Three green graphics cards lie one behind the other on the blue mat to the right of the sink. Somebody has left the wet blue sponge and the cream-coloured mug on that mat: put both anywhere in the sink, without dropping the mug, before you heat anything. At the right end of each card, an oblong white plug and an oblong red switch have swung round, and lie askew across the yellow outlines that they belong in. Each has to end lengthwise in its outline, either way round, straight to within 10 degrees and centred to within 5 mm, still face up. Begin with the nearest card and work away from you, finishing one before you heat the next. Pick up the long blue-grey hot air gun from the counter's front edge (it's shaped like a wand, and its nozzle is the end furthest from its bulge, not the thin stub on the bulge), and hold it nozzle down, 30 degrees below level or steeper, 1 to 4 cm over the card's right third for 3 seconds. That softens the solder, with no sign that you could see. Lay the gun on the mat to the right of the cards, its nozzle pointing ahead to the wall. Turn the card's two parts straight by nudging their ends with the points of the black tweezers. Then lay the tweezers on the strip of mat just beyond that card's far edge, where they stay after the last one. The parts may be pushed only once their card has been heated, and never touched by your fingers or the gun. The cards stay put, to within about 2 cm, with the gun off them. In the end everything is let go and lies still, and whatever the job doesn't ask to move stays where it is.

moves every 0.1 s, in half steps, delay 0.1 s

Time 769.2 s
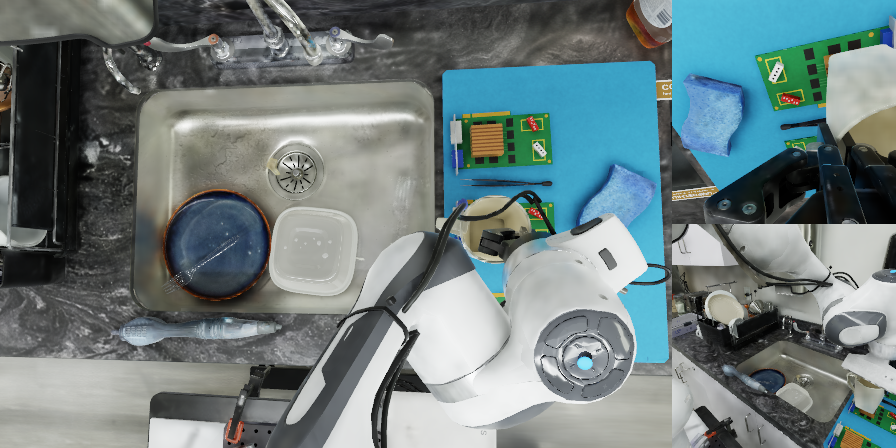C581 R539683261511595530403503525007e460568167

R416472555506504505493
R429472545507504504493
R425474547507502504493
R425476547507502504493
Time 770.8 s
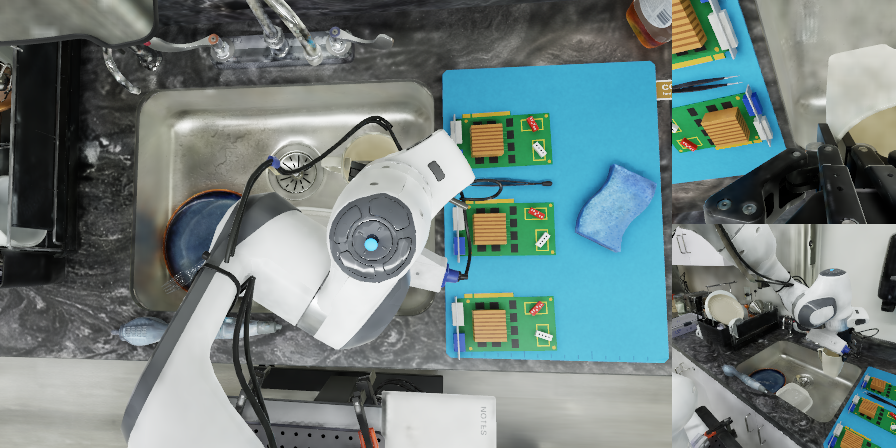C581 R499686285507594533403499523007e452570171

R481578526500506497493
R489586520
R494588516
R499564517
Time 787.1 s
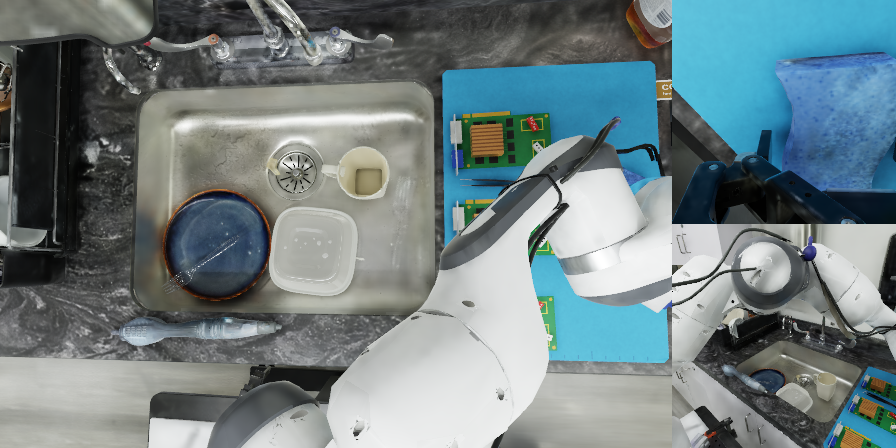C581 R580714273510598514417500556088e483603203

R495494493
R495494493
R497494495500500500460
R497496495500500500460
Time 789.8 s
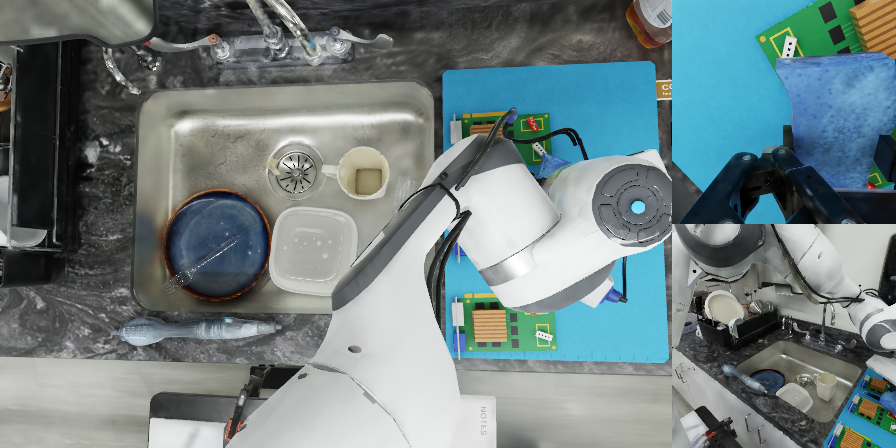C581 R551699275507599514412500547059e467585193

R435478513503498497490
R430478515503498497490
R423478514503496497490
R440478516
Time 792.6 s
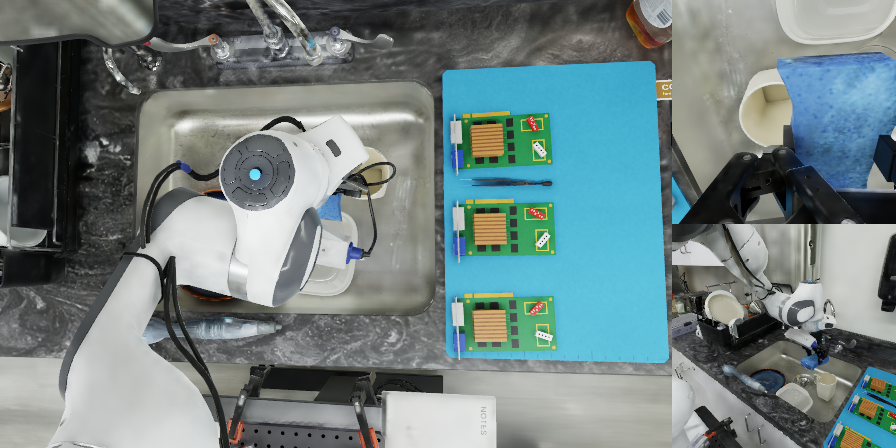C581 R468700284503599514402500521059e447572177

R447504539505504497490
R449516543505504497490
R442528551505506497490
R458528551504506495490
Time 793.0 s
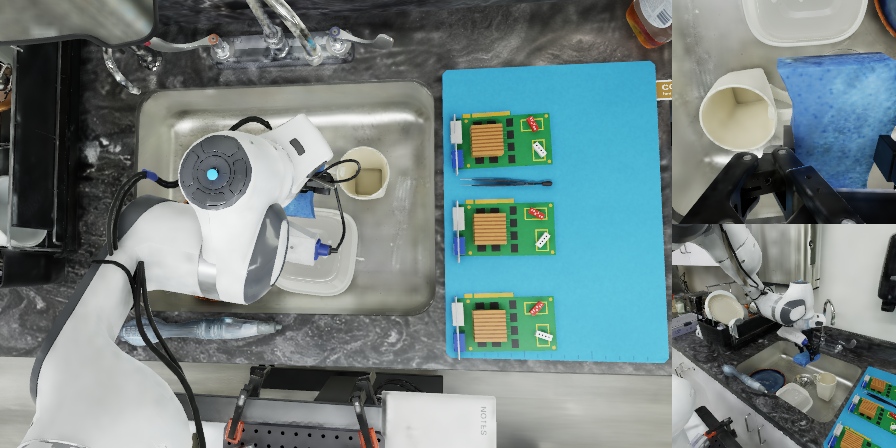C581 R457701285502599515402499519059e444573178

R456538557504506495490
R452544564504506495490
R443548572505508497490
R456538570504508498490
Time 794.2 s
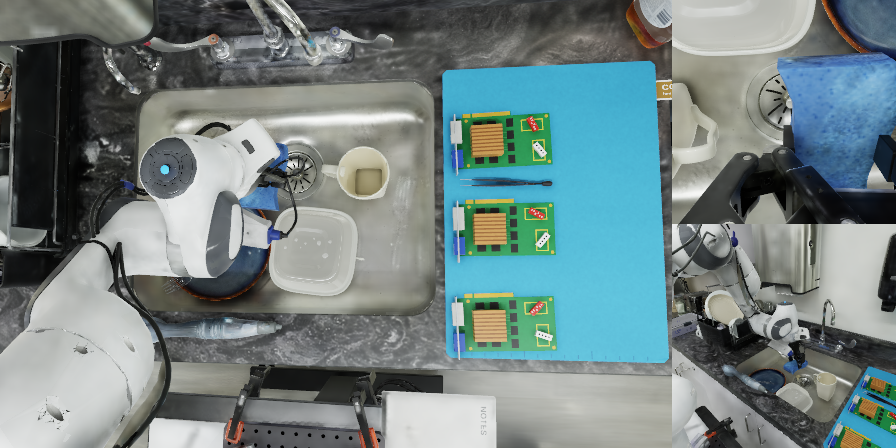C581 R437726291505599515402502518059e433586194

R501576555505508504490
R499574551506508505490
R501562550503508505490
R502556548505506504490
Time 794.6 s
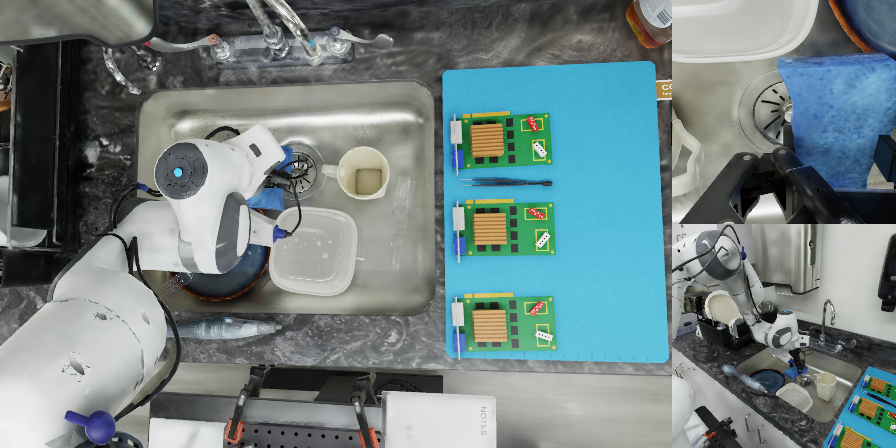C581 R437736292505599515402503518059e431593200

R500550547505506504490
R499544546506506505490
R500542544505506507490
R501538543503506505490
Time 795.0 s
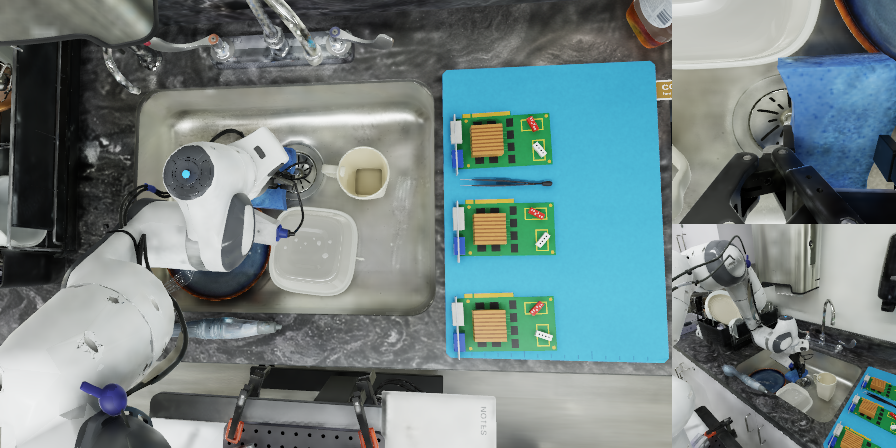C581 R437742293506599515402503519058e431597203

R503534541503506505490
R503532541503504505490
R499534538503504505490
R499536538505504504490
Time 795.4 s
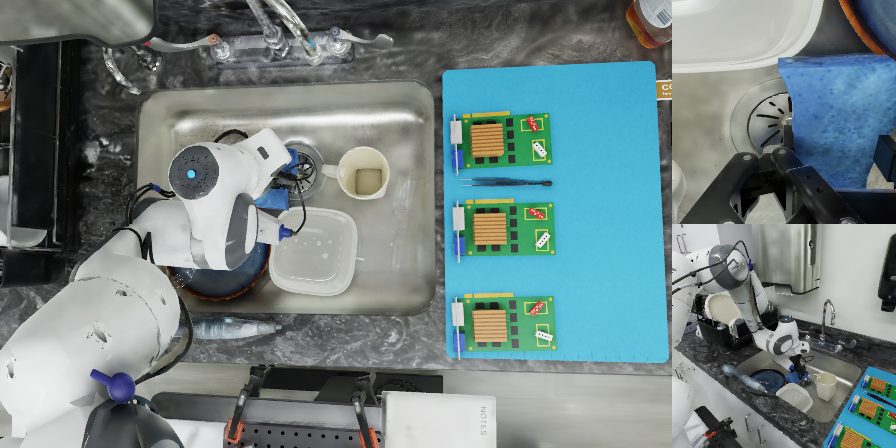C581 R438745293506599515402503519058e431599205

R497532539505504504490
R497526539503504505490
R497520539505504507490
R497516539505504507490
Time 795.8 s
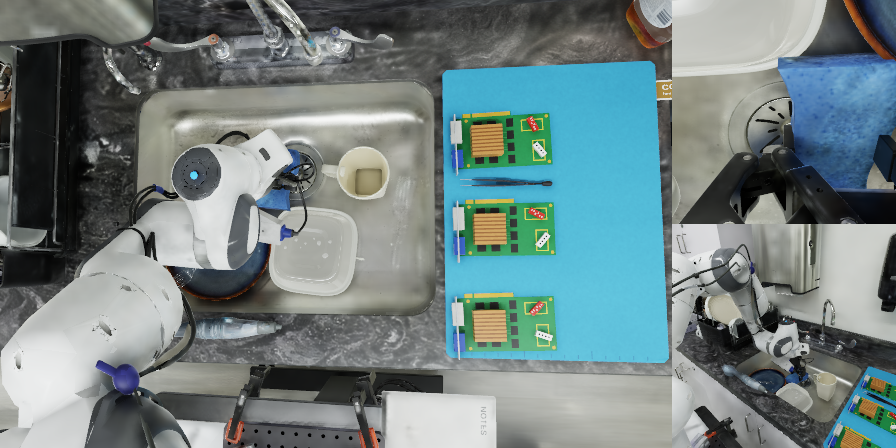C581 R438747293506599515402503519058e431600206

R498514537505504507490
R499514536503504505490
R499512536505504504490
R500508531
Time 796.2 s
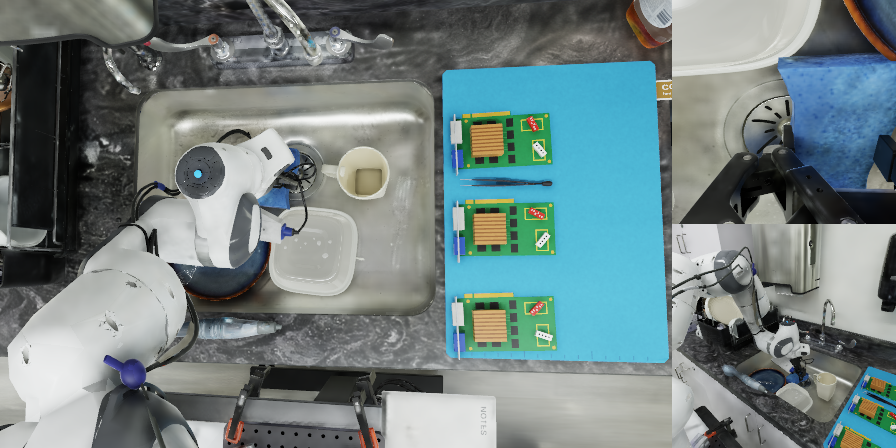C581 R437748295505599515402501521058e431602207

R499504523
R498500512
hold
hold
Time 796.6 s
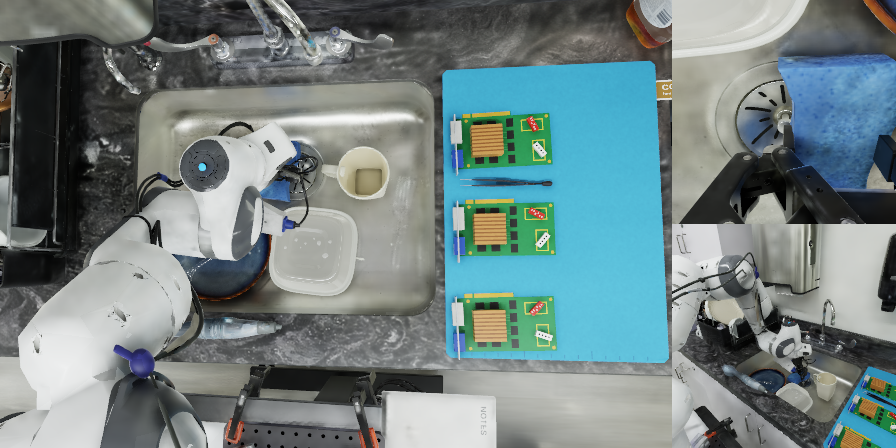C581 R437749299504598517402500522058e432604208

R500498497
R501498496
R501498496
R501498496
R501498496
R501498496
R501498496
R501498496
R501498496500500500530
R501498496500500500530
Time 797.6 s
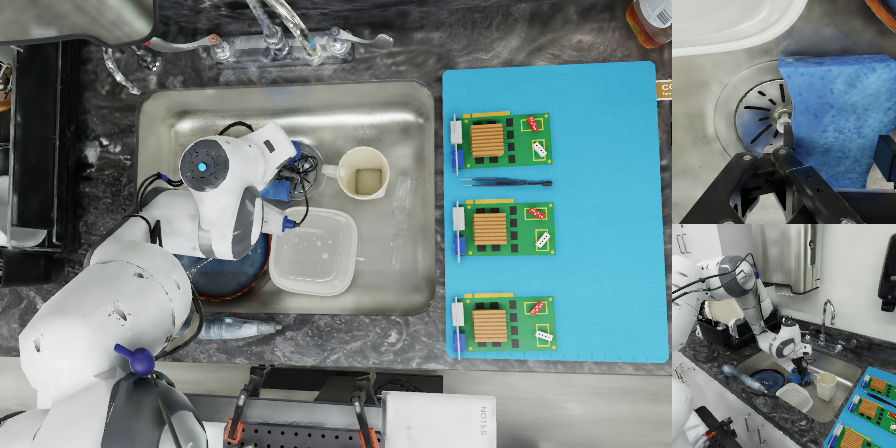C581 R437750299504598517402500521058e432604208

R501498496500500500530
R501498496500500500522
R501498496500500500510
R500498497
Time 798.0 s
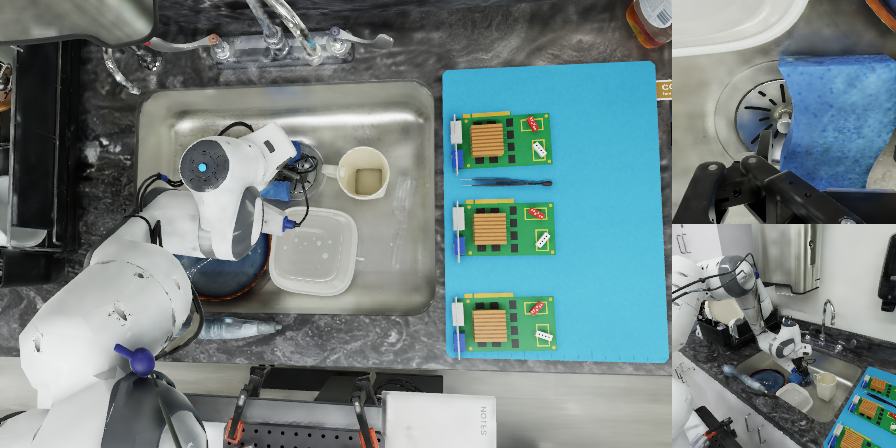C581 R437750299504598517402500521088e432604208

R500496497
R498496499
R498496499
R498496499
R498496499
R498496499
R498496499
R498496499
R498496499
R498496499
R498496499
R500498497
hold
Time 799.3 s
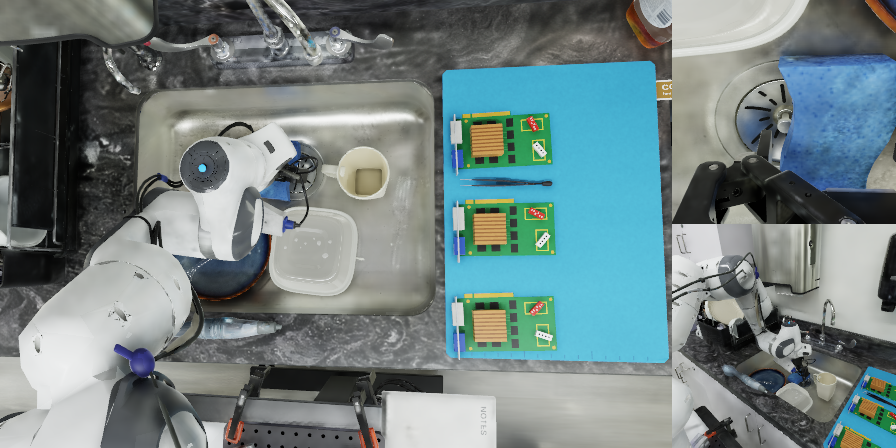C581 R437749299504598517402500521088e432604208

hold
hold
hold
hold
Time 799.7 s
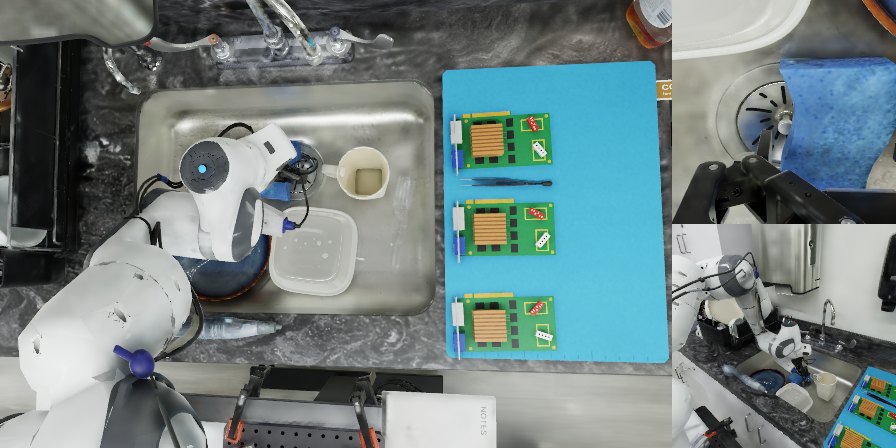C581 R437749298504598517402500521088e432603208

hold
R500486500
R498472499
R498434496
R499402492
R501368480
R501348467
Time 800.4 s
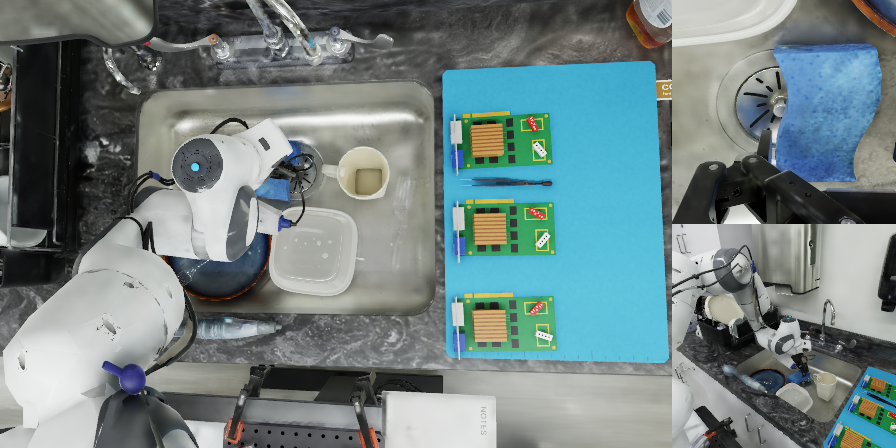C581 R436741299503598519402499521088e432598204

R498342446494500498500
R495344431494502498500
R489350419495504496500
R489354413497506497500
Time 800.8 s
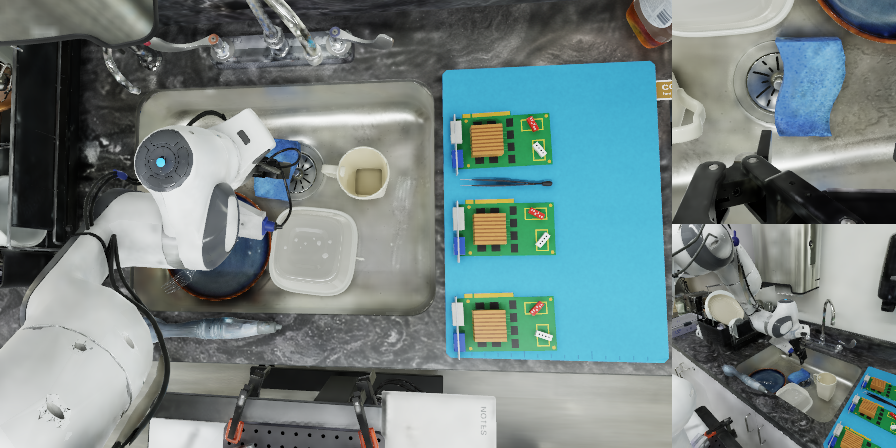C581 R435719295502598518402499519088e434584191

R486372410497512497500
R489386410496518499500
R490418411496530499500
R492444413496538502500
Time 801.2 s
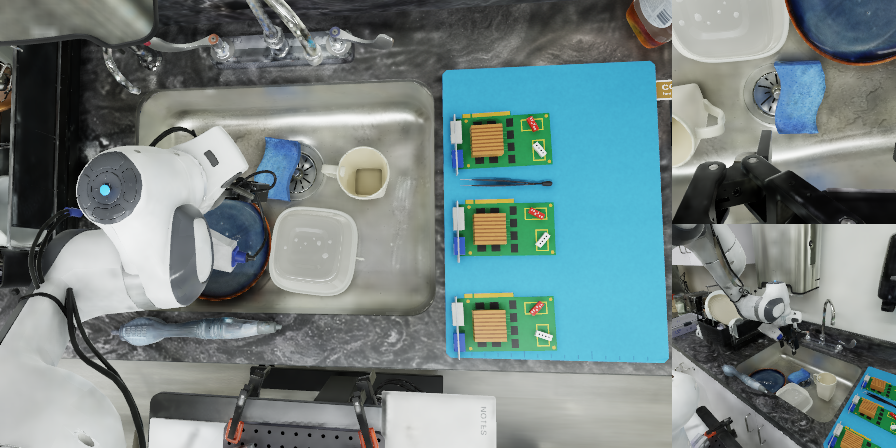C581 R431700282502599517403499523088e439572175

R493468414496548502500
R493482417496554502500
R495486418494556501500
R494486420496558502500
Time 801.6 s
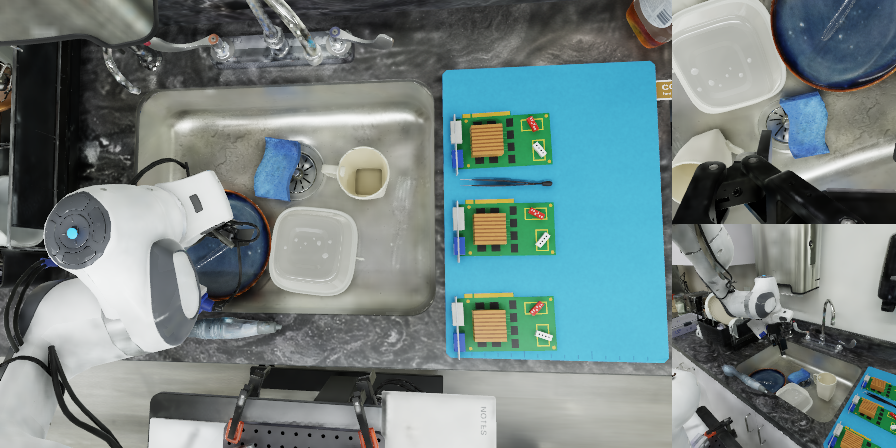C581 R428696269503599513410497543088e445567164

R494484422496558502500
R493480424496558502500
R491478423496558502500
R490478424497560503500
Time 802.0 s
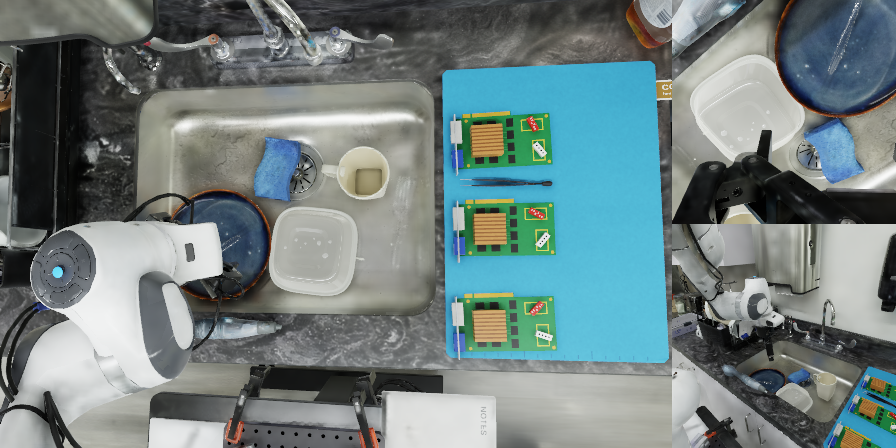C581 R425697256503600508424497565088e450565157

R490478424499560502500
R493478424499560502500
R494478425497560500500
R497478428497560500500
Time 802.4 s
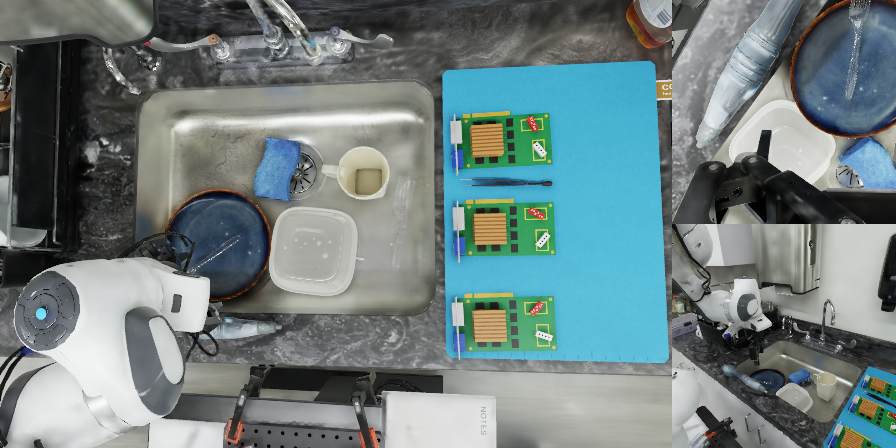C581 R421696243502600504445498584088e455564149

R501476433500558500500
R503478443500552500500
R504478454500546500500
R505478465500540500500
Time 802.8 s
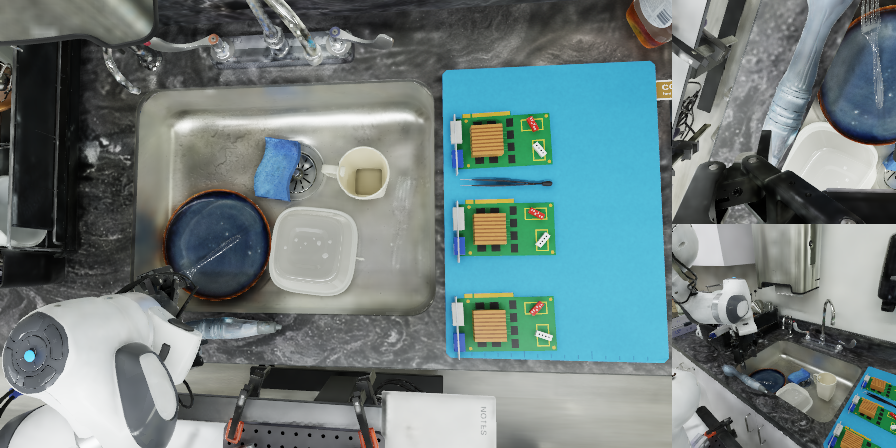C581 R418696231501600501467500594088e459564142

R503478474501534498500
R502480481501530498500
R503480487502528501500
R503480490502526501500
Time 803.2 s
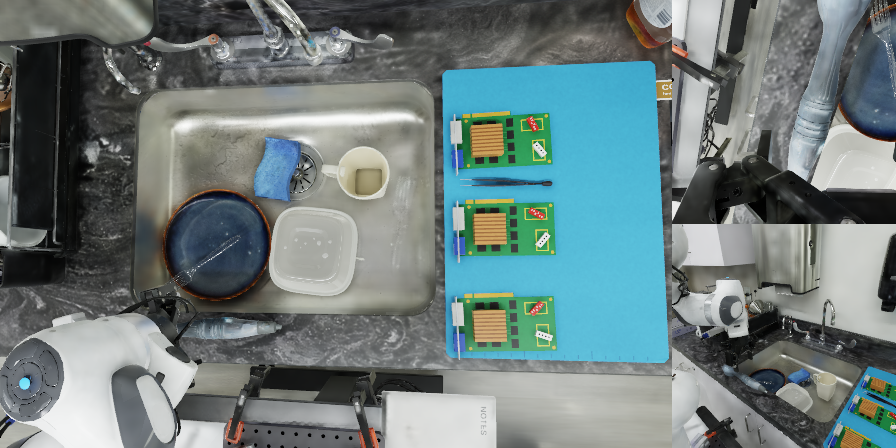C581 R417696225501600500479500598088e461564137

R505480497502522501500
R505480497501520498500
R503480497501520498500
R503480497501520498500
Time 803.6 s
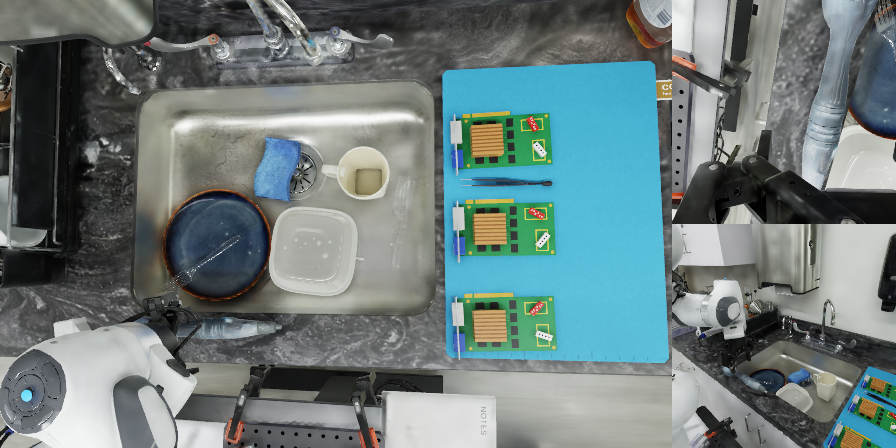C581 R417696222500600499485501599088e463565134

R503480503501518498500
R505480507503516500500
R507480511503512500500
R505480512503512500500
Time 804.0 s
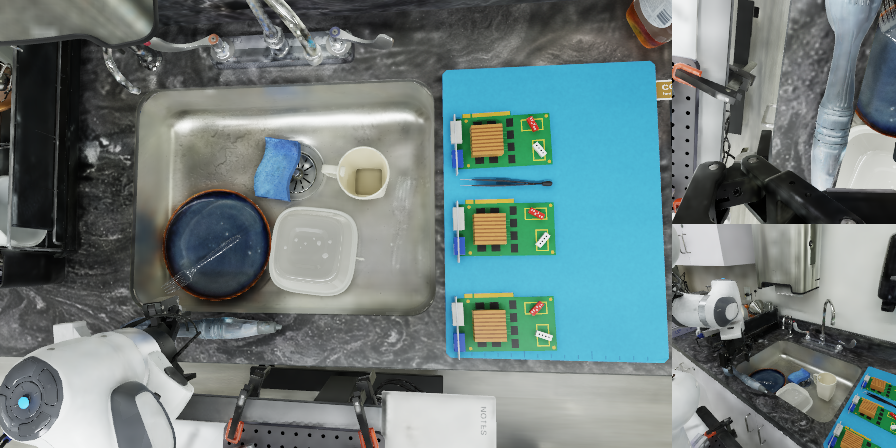C581 R417696220500600499488501599088e463565133

R505480512501512498500
R504480514501510498500
R505482512501508498500
R503484513
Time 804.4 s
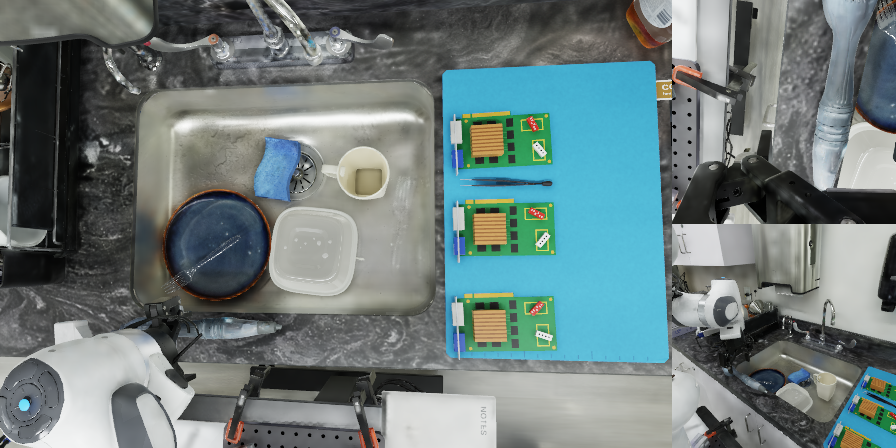C581 R417695220500600499491501600088e463565132

R501490511
R499496507
R499500504
R500504503
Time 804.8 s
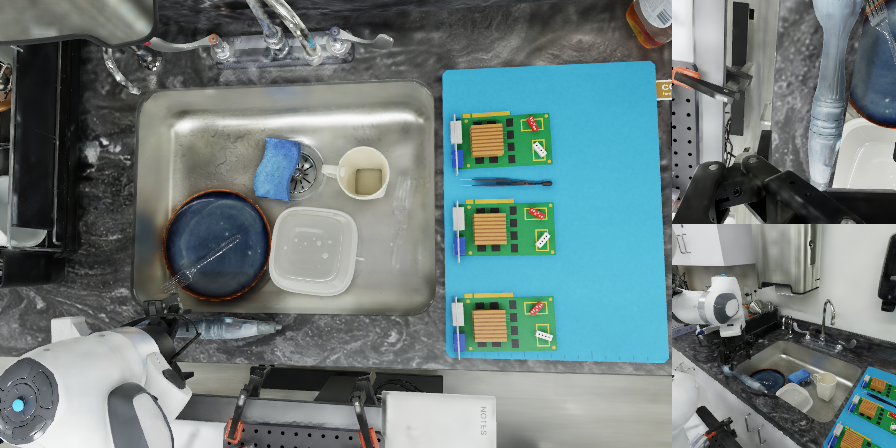C581 R417693222500600500494500600088e464565131

R500504503
R500506503
R500506503
R500506503
R500506503
R500506503
R500506503
R500506503
R500504503
R500502503
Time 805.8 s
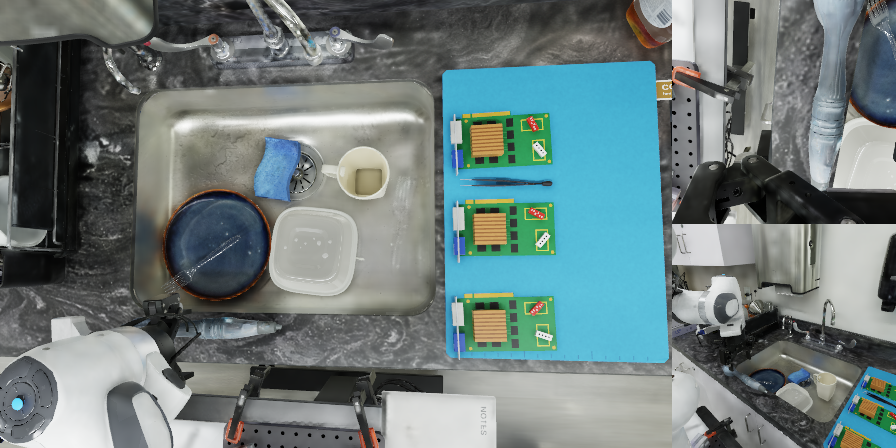C581 R418693222500600500494500600088e463565131

hold
hold
hold
hold
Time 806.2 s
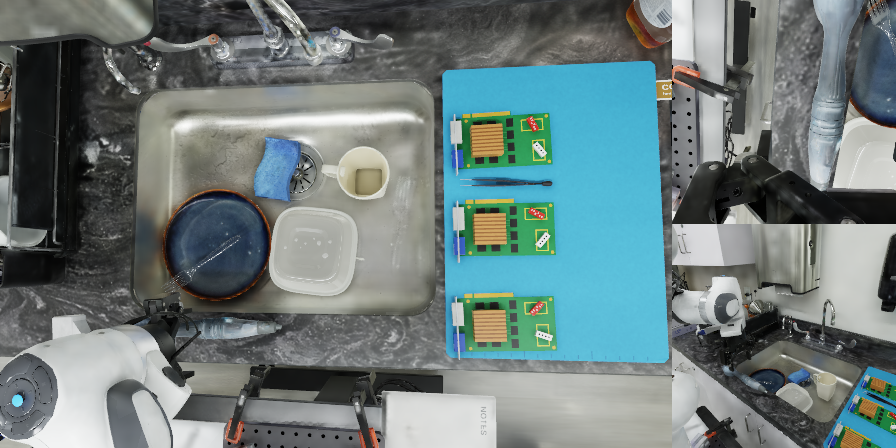C581 R418693222500600499494501600088e463565132

hold
R497512503502500501472
R496526507502502501472
R494550511502502501473
R494568511500502500489
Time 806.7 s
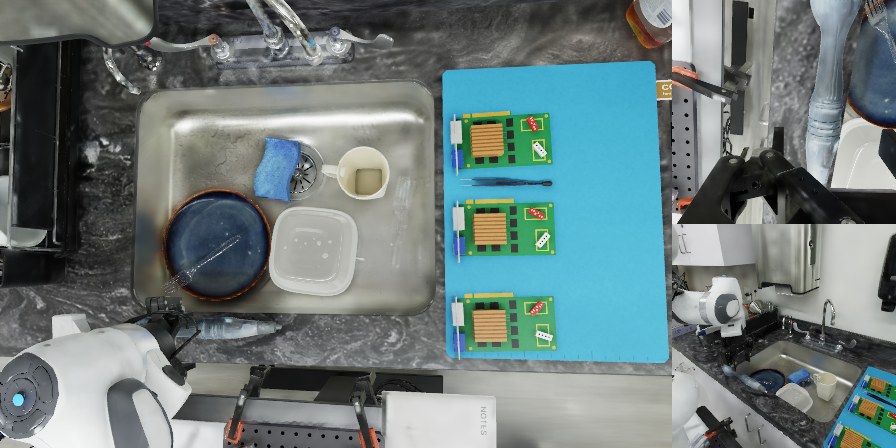C581 R417694223500600500494500600066e462565133

R496572507
R497570503
R497558500
R497546497
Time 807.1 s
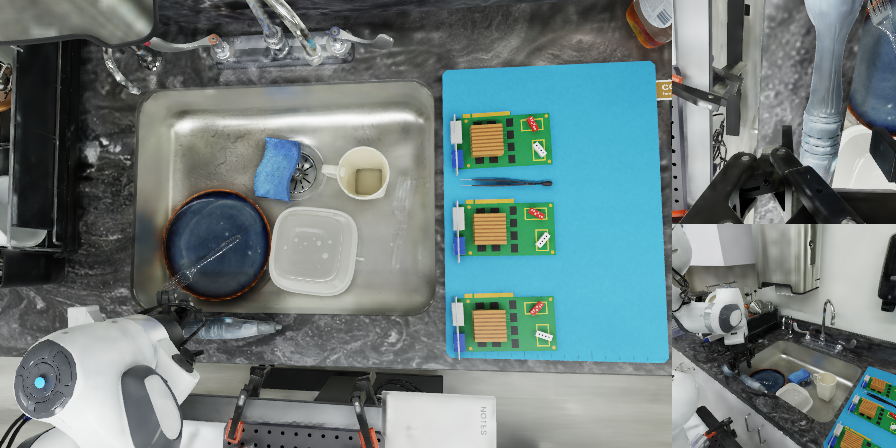C581 R417703225501600500493500600060e456564142

R495534496
R495526496499504504500
R494520495501504506500
R494520495501504506500
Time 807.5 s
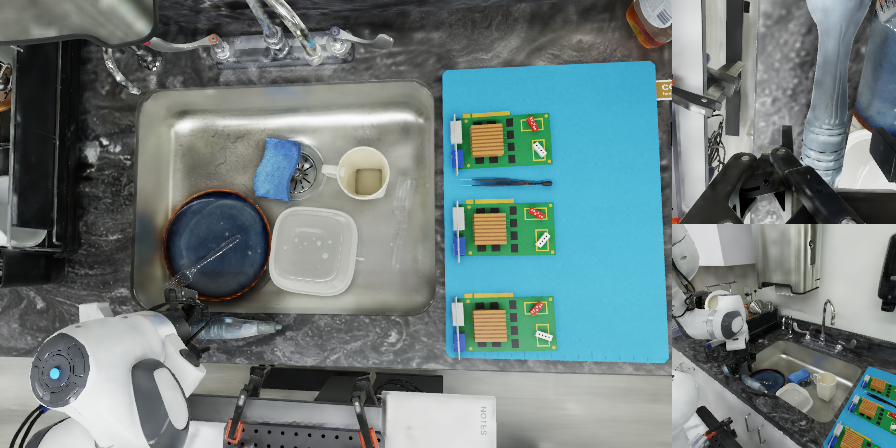C581 R417708225502600500494500600060e453564147

R494520495
R495522493
R496518492
R496512492
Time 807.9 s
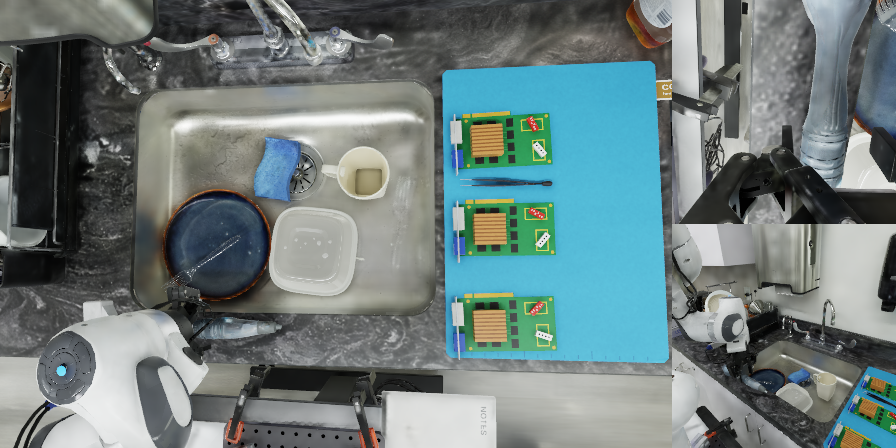C581 R417711225502600500494500600060e451564149

R496506492
R496502492
R495502493
R495502493
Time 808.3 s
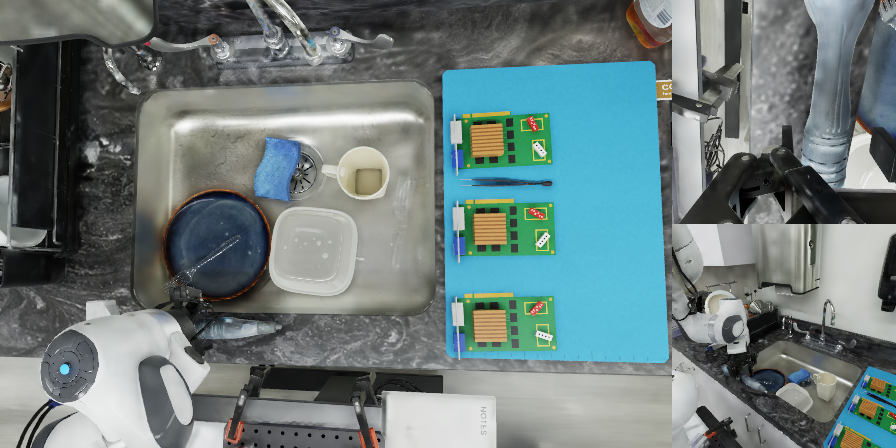C581 R417712225502600500495500600060e450564151

R496502492
R499502492
R504502493
R502500494
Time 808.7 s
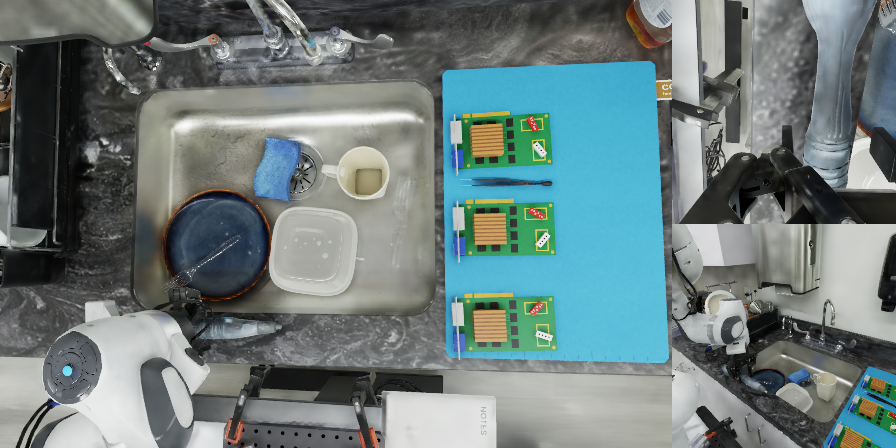C581 R416712225500600500495500600060e450564151

R503498497
R498496499
R498494499
R498494499
R500494500
R500494500
R500494500
R500494500
R500494500
R500496500500500500460
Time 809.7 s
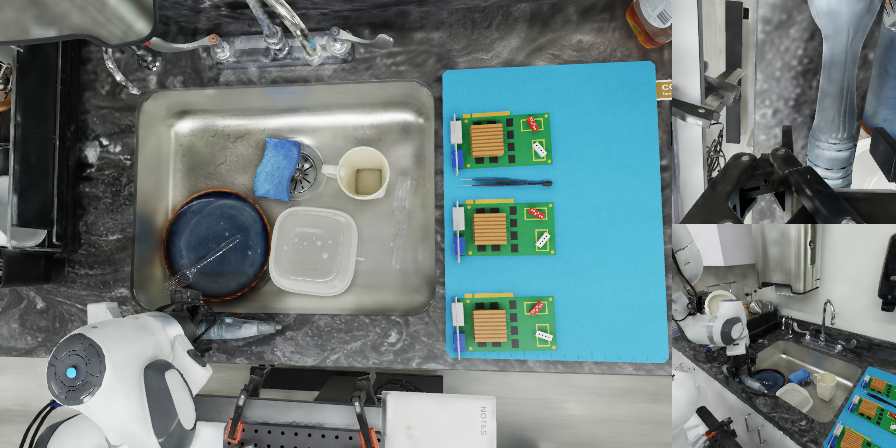C581 R416713224500600500495500600060e451564151

R501496498500500500460
R501498498498500499460
R503500497498500499460
R503500497498500499466
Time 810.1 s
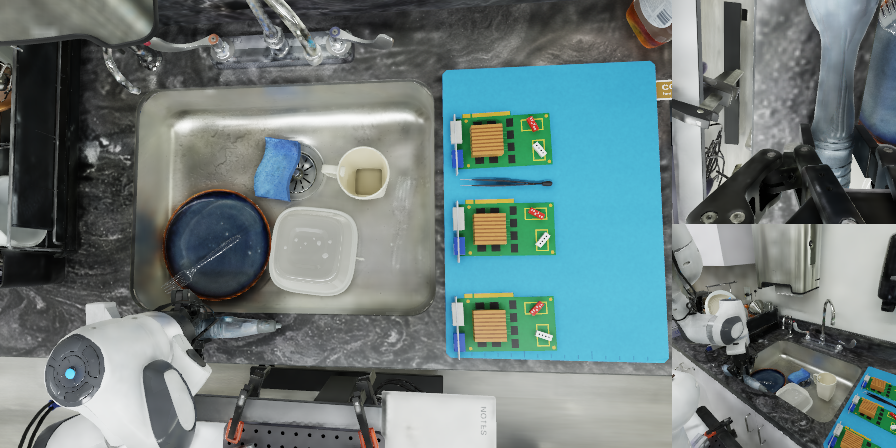C581 R416712225500600500495500600034e451564150

R503500497498500499466
R503500497498500499466
hold
hold
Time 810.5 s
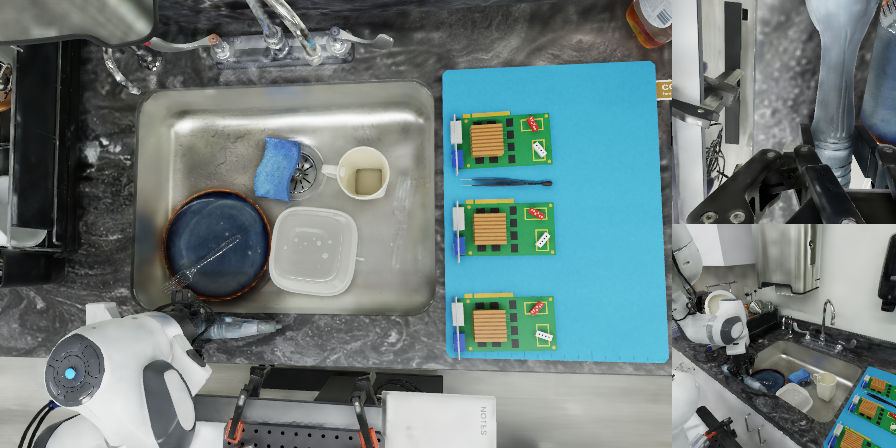C581 R416712224500600500495500600034e451564150

hold
hold
R503486500
R504472498
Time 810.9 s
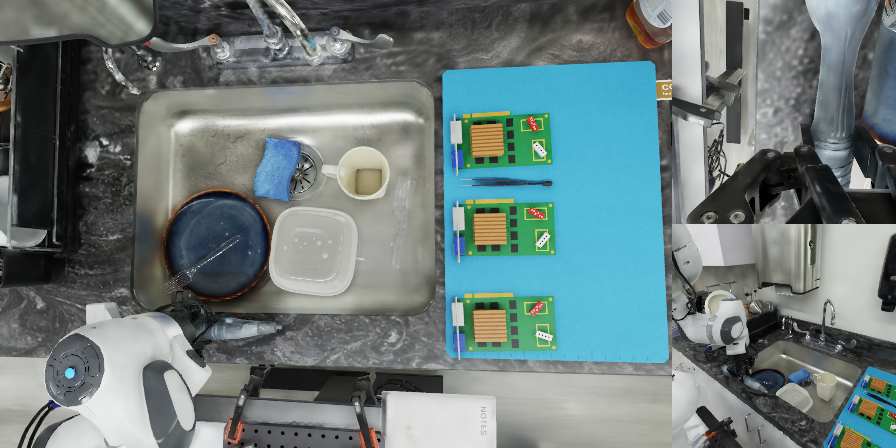C581 R416712224500600499495501600034e451564149

R514440496
R521408499502498501490
R548394498502490504490
R571390499501480508490
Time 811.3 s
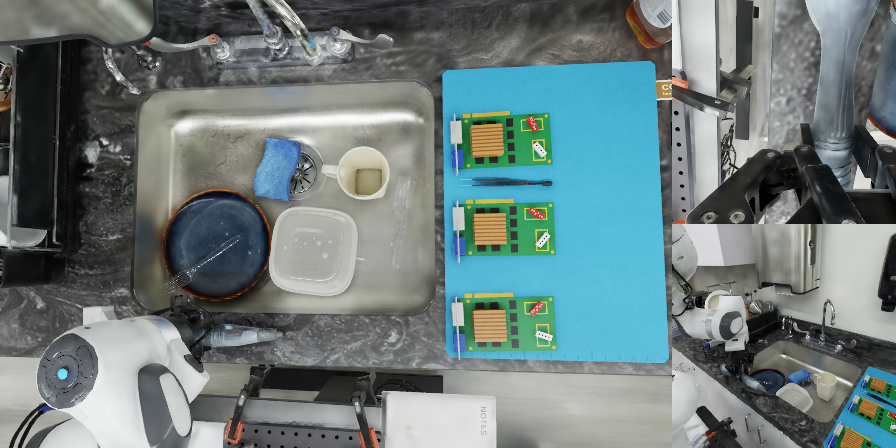C581 R418706222500600496495504600034e456564143

R591414497498474512490
R600442495497472513490
R602468493495470512490
R600484492494470511490
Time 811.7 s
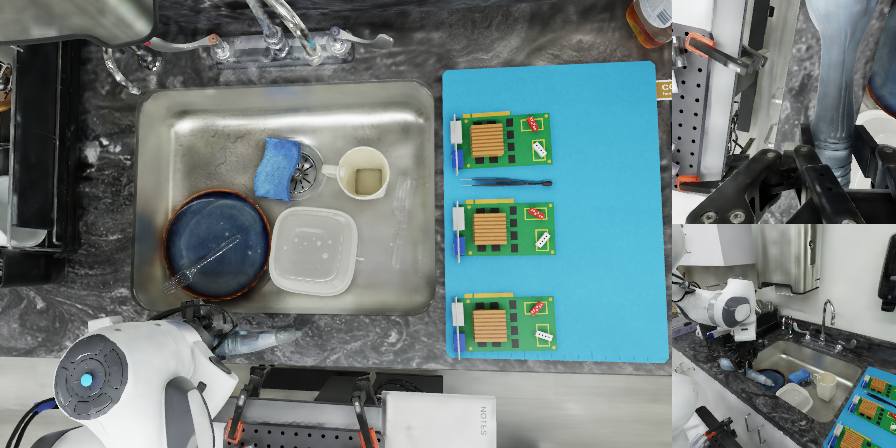C581 R430694220495600492482507598034e466566129

R600490492495468509490
R602490496494468508490
R576488503498478506490
R577484507496478505490
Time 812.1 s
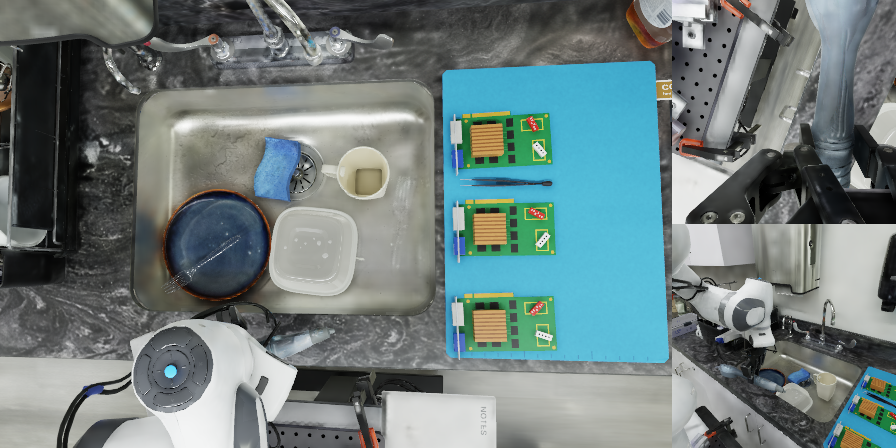C581 R443693216490598485466510594034e470567124

R585480510496476505490
R600478507493472505490
R582482513497480503490
R589482511496480502490
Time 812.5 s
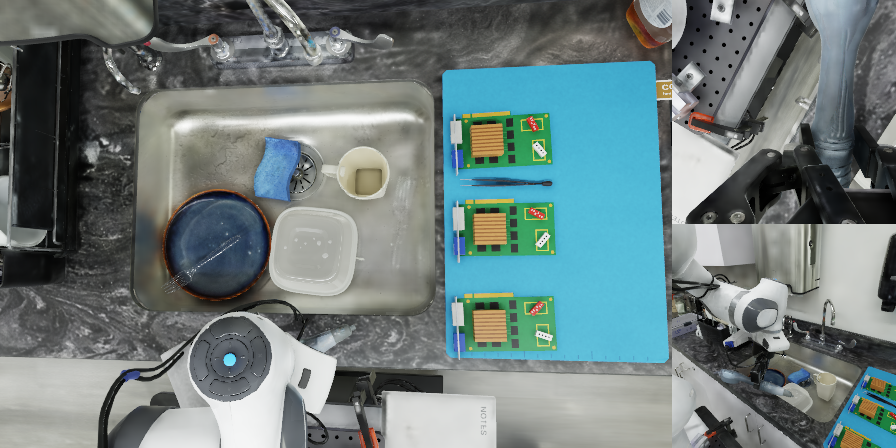C581 R453692214486597480454512588034e472568123

R595484511495478503490
R609484507492472504490
R591488513494480501490
R599490512493480499490
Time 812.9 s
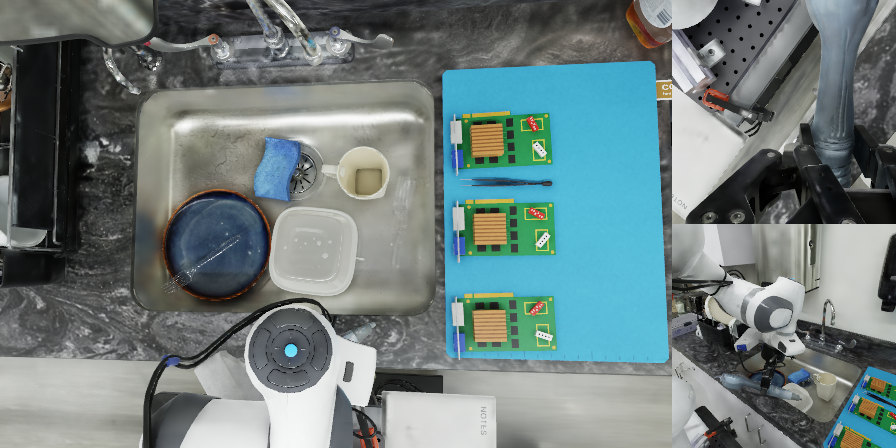C581 R463690212483595475443511581034e474569123

R605494511491478498490
R620496508488472498490
R604498513489480494490
R611498513487478494490
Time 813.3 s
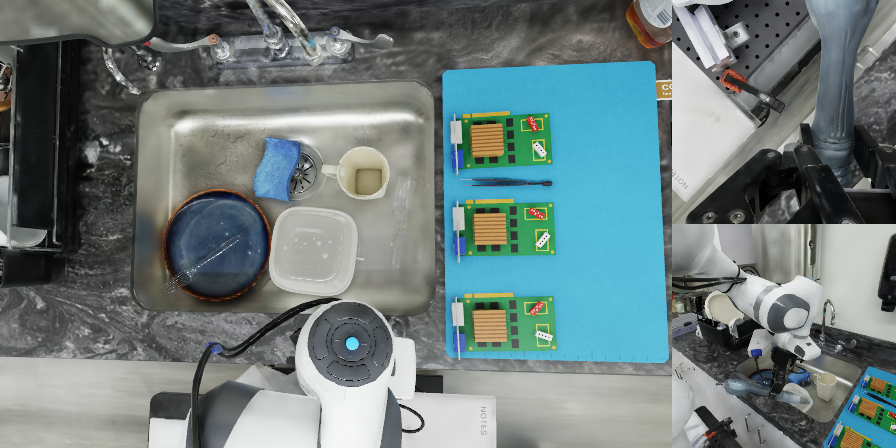C581 R473688210480594471433508574034e475569124

R615498512487476494490
R629496508484470494490
R608498511486478491490
R610496511486478491490
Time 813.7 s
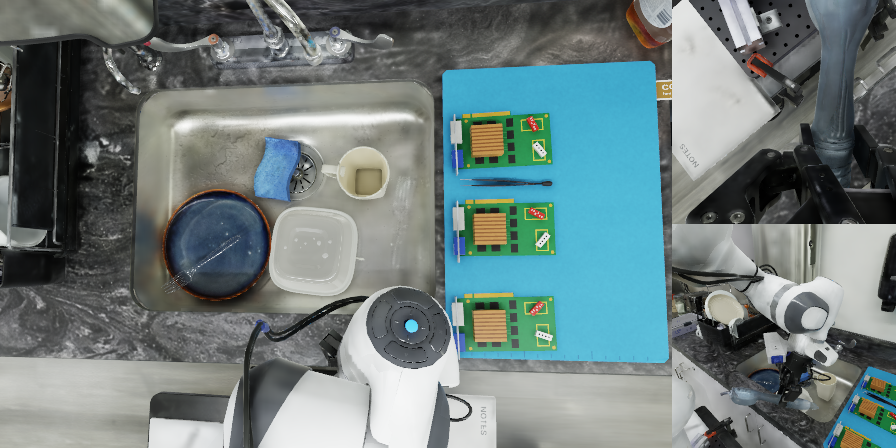C581 R484687208480592466424507564034e474568129

R615494509485474493490
R627492506484470494490
R609494509485478493490
R613492510484476492490
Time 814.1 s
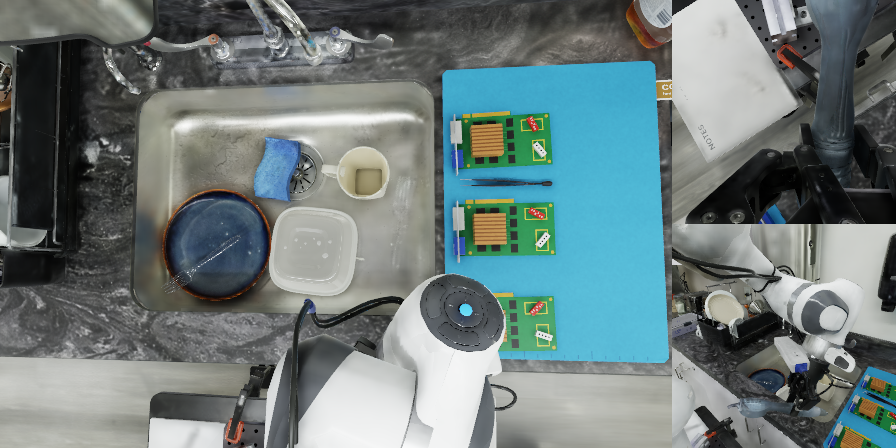C581 R495687207480590461416505554034e472566136

R615490509484472492490
R625488509482468493490
R605490511485478493490
R608488511484476492490
